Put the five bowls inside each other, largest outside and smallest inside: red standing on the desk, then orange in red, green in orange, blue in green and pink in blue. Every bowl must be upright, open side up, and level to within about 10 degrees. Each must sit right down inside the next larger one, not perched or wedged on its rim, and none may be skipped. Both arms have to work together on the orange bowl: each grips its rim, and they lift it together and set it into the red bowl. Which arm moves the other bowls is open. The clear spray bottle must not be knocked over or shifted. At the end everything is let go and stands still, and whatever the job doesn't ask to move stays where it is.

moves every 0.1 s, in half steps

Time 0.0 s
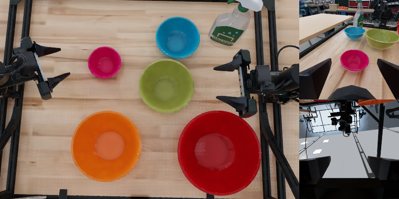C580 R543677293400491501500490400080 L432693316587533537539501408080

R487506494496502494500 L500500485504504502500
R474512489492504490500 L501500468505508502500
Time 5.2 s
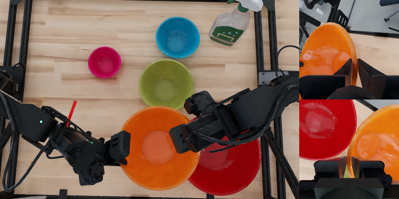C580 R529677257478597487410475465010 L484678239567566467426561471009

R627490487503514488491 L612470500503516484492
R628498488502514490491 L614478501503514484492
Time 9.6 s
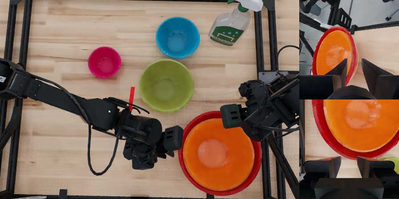C580 R560695274476597497404476486034 L509691245563565458424562482029

R409510606500520511500 L373498557502498501512
R407514605498520510500 L372500556
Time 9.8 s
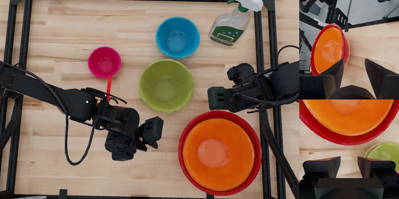C580 R550697285473596498404473493035 L496690250563565458424562482036

R413524597499516506500 L380504551501498503500
R418530590500512504500 L388506548
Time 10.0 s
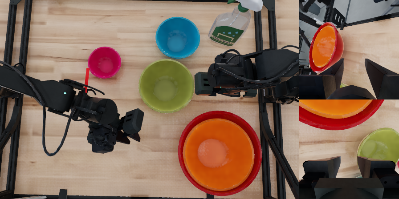C580 R544699292472596498404472498035 L487689254563565459424562482036

R442534560500506504500 L417504537
R462534536 L440506526
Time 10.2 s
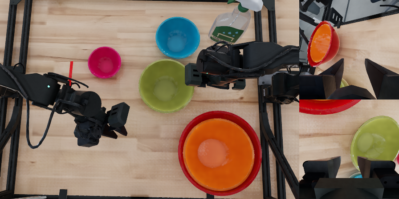C580 R537703300470595499405470501035 L476689259563565459424562481036

R483520514 L472504514
R493506506 L490504507
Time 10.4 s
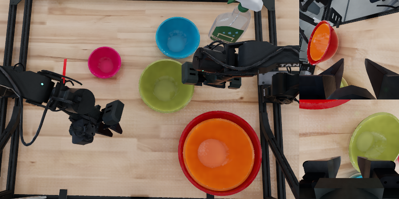C580 R535705301470595499405470501035 L474689259563565459424562481036

L500502504
L501504503
L501504503
L501502503
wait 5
R496514498
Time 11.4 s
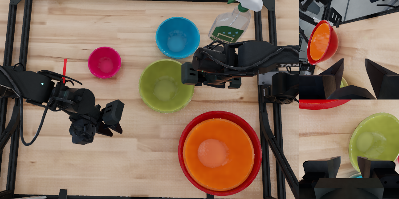C580 R535705301470595499405470501035 L474689260563566459424562481036

R492530499
R490544498501502498494
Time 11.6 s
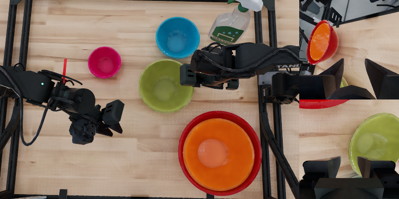C580 R534708301470595499405470500035 L474689260563566459424562481036

R489548500500502500494
R491540500500500500492
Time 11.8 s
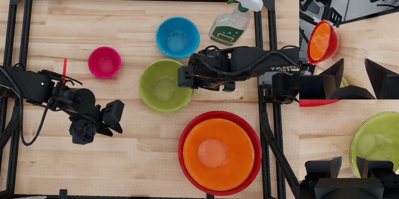C580 R533713301470595499405470501029 L474689260563566459424562481036

R493528501500500500495
R496514498500500500471
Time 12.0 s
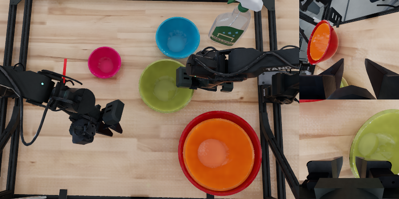C580 R532715301470595499405470501026 L474689260563566459424562481036

R501504498500500500474
R502500501500500500486
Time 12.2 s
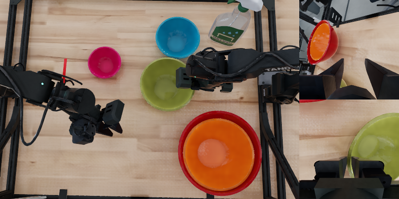C580 R532716301470595499405470501009 L474689260563565459424562481036

R500500500500500500492
R501500498500500500492
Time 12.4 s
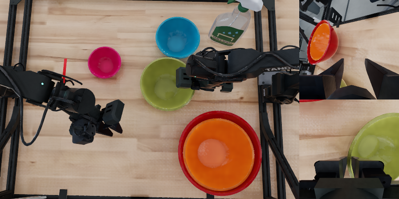C580 R532716301470595499405470501009 L474689260563565459424562481036

R501500498500500500492
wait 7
R502482501
R503462499
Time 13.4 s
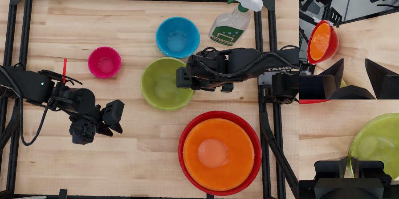C580 R533714301470595499405470501009 L474689260563565459424562481036

R507432490500498500492
R513410482500494500492
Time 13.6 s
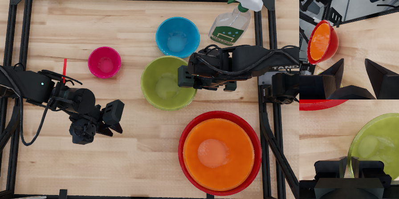C580 R534706299471596499404471500009 L474689260563565459424562481036

R530398467500486500492
R543398458500480500492
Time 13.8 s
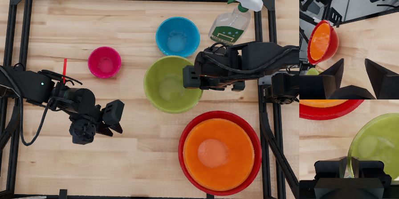C580 R537696296471596497405471495009 L474689260563565459424562481036

R555408441502472501492
R563418432502468501492
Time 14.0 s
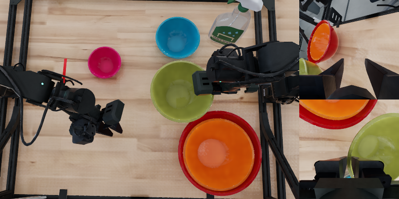C580 R541689291471596495405471488009 L474689260563565459424562481036

R572442418500462500492
R576460414500460500492
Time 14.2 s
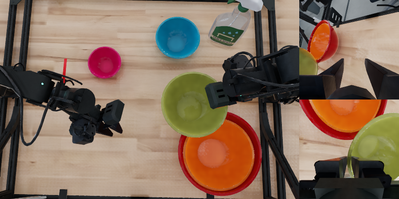C580 R550682281472596491409471472009 L474689260563565459424562481036

R578488406500464500492
R577504403499468502492
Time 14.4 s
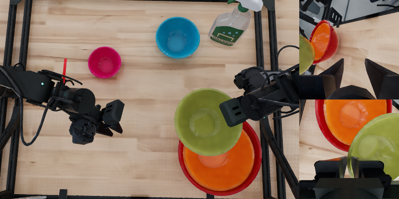C580 R556680274473596488412471463009 L474689260563565459424562481036

R568520412498478499492
R559526421498484499492
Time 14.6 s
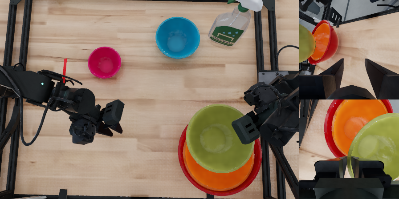C580 R565683263474596486416470454009 L474689260563565459424562481036

R541524444500494500492
R527520460
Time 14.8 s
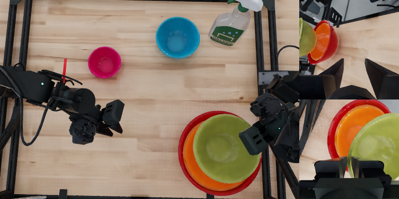C580 R569685258474595485417470453009 L474689260563565459424562481036

R511512481
R503504493
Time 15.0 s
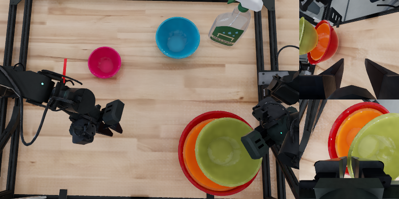C580 R570686256474595486417470453009 L474689260563565459424562481036

hold
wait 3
R499524497
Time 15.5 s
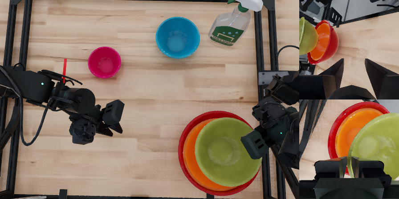C580 R570687256474595486417470453009 L474689260563565459424562481036

R498548495
R498572495502500496492
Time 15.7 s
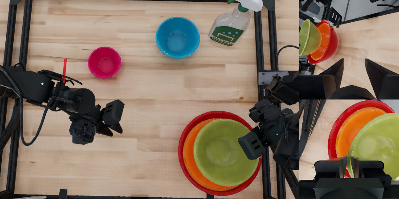C580 R570691256474596486417470453009 L474689260563565459424562481036

R496584494503500493492
R497578497503500493492
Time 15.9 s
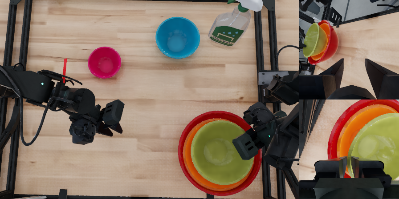C580 R569701255476596487416473453009 L474689260563565459424562481036

R496566498
R498546499
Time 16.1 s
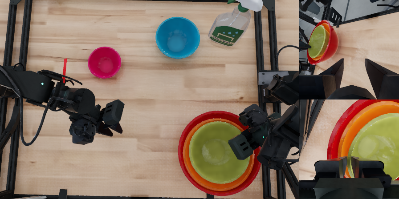C580 R569707255477597488416474453009 L474689260563565459424562481036

R501534498
R502518501
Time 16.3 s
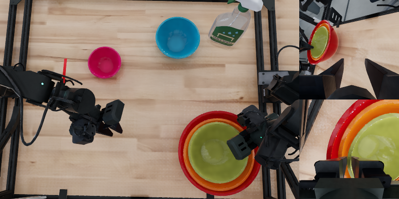C580 R569709255477597488416474453009 L474689260563565459424562481036

R500506500
hold
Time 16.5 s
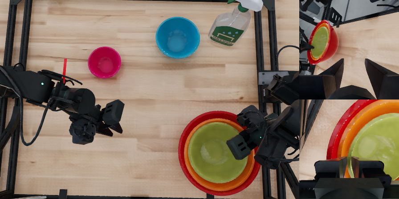C580 R569710255477597488416474453009 L474689260563565459424562481036

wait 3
R502500501501500498514
R500500500500500500509
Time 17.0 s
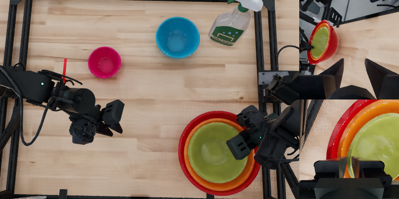C580 R569710255477597488416474453010 L474689260563565459424562481036

R504478502500498500507
R507456508
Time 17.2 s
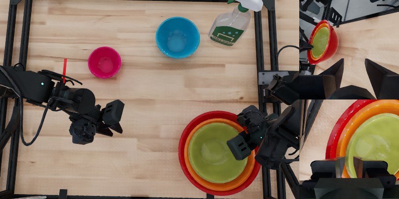C580 R569707255477597487416474453017 L474689260563565459424562481036

R485450537504494500500
R465460568507490499500
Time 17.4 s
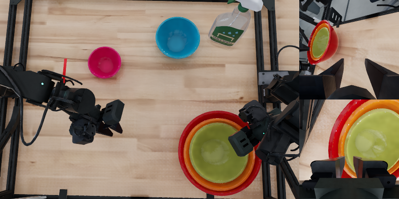C580 R567702260478597489417476450017 L474689260563565459424562481036

R441472596518474499518
R429482613529460500518
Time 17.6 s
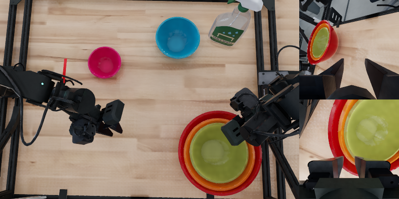C580 R564700266480598491419478445024 L474689260563565459424562481036

R424492619538446499512
R423498617545440498500
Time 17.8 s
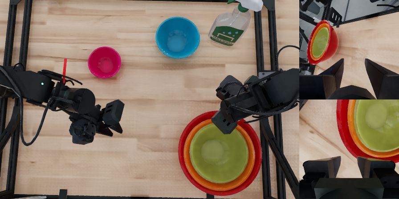C580 R556700278482598499431487429035 L474689260563565459424562481036

R424504615547436497500
R424504615547434497500
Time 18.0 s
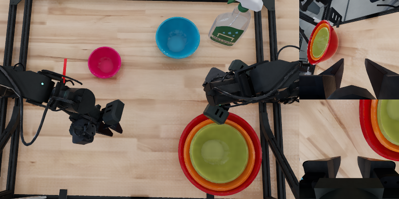C580 R550700289483598510449500414036 L474689260563565459424562481036

R420508620547434497500
R416512622547436497500
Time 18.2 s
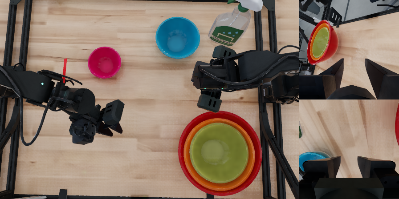C580 R540702304479595523476518405036 L474689260563565459424562481036

R419520617538450499500
R421526612529462500500
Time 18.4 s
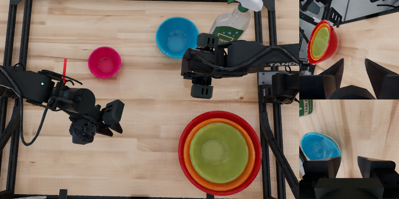C580 R534704313476593529491527404036 L474689260563565459424562481036

R442530581516480498500
R461532553507490499500
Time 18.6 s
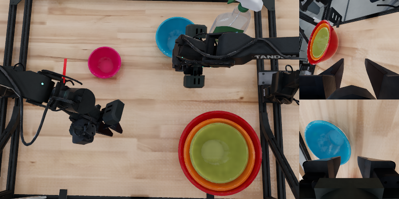C580 R527708324474591532499533406036 L474689260563565459424562481036

R481518522
R494506508
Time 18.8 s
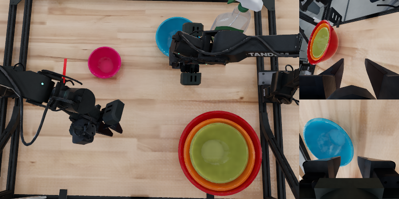C580 R526710326473591532499533406036 L474689260563565459424562481036

hold
hold
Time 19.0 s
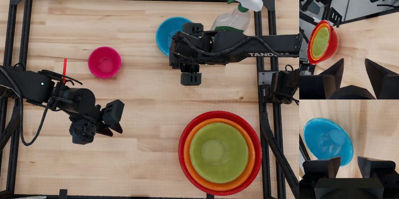C580 R526710326474591532500533406036 L474689260563565459424562481036

hold
R495516502
R493530506
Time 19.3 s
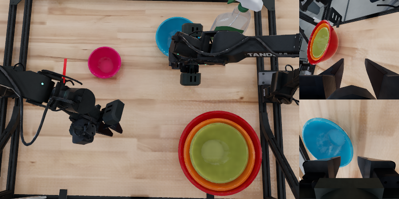C580 R525712326474591532499533406036 L474689260563565459424562481036

R491542509500500500494
R489546510500500500494
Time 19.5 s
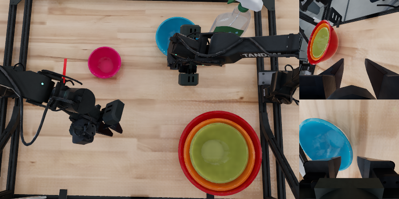C580 R525715327474591532499533406034 L474689260563565459424562481036

R490538508500498500492
R495528506500498500495
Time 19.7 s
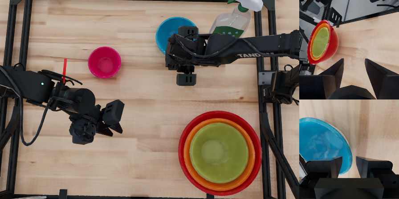C580 R524720328473591532500533406028 L474689260563565459424562481036

R498514504500500500471
R500504500501500498473
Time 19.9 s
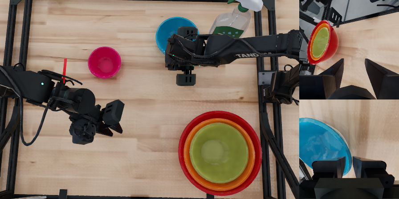C580 R524721328473591532500533406014 L474689260563565459424562481036

R500500500500500500486
R500500500500500500493
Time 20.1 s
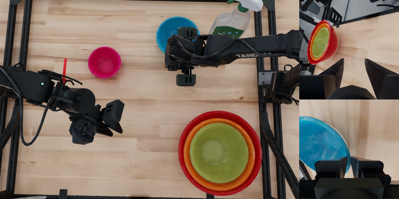C580 R524721328474591532500533406007 L474689260563565459424562481036

R499500502500500500493
R499498502500500500493
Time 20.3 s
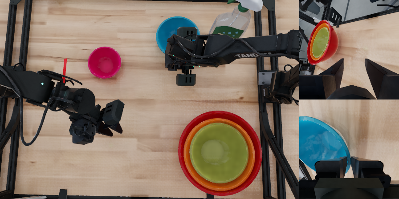C580 R524721328474591532500533406007 L474689260563565459424562481036

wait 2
R501480492
R505458485
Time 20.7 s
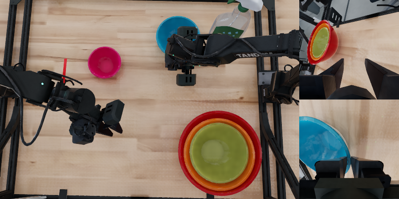C580 R524719327474591531500533406007 L474689260563565459424562481036

R513434457
R523420434
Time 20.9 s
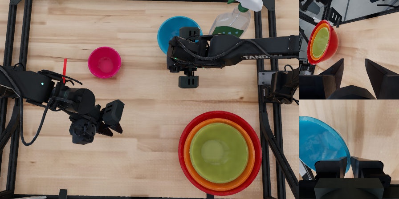C580 R525712322474591532501533406007 L474689260563565459424562481036

R532418409500496500493
R537424398500492500493
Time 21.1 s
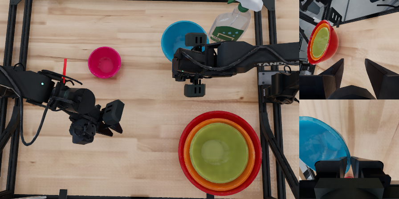C580 R528703313473591531502533406007 L474689260563565459424562481036

R539434390500490500493
R541440385500490500493
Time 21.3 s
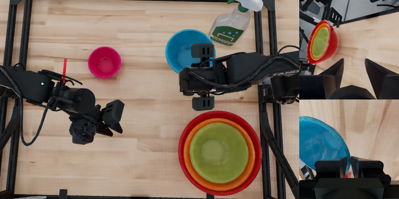C580 R532697302472591531506534406007 L474689260563565459424562481036

R544450382500490500493
R545456380500488500493
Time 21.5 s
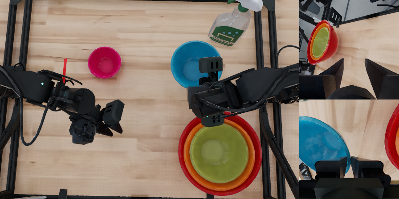C580 R535693293471591530509534406007 L474689260563565459424562481036

R547466376500486500493
R547472376500488500493
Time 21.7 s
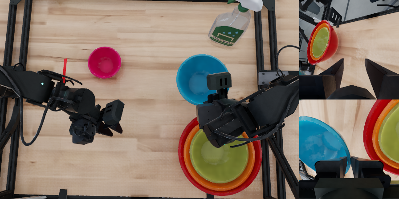C580 R540689281469591529513534407007 L474689260563565459424562481036

R546484374500488500493
R546490374500488500493
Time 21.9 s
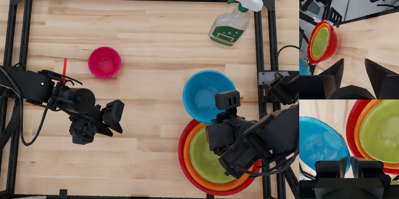C580 R544687268468590528517535408007 L474689260563565459424562481036

R544500373500490500493
R544506373500490500493
